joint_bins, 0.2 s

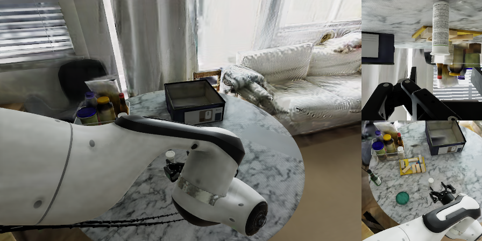R joints -68 55 32 -84 39 102 -130, 595 -271 121, 38 84 -38, -91 40 -2, 75. Camera 230 -571 602, 65 51 -57, 60 -80 -2

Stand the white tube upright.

127 124 128 128 129 125 130 215
